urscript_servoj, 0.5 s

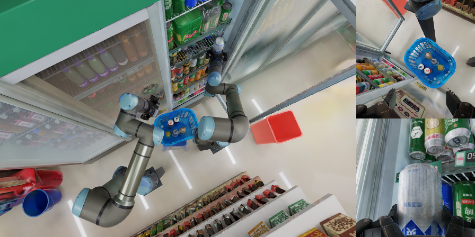R joints 53 -91 129 -196 -94 -1, 535 -570 1295, 70 -60 -38, 64 77 -4, 66. L joints 39 -101 91 -94 -101 -82, 353 3 1368, -2 -29 -96, -51 83 -24, 77. Camera 49 18 2397, 18 -10 -98, -50 -87 0
servoj([0.9241, -1.5924, 2.2503, -3.4163, -1.6436, -0.0115]) # right
rq_move(64) # right
servoj([0.6733, -1.7692, 1.5946, -1.6357, -1.7658, -1.4384]) # left
rq_move(30) # left

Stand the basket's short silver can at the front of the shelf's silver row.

servoj([0.8717, -1.5135, 2.2081, -3.4881, -1.6932, 0.0531]) # right
rq_move(180) # right
rq_move(32) # left
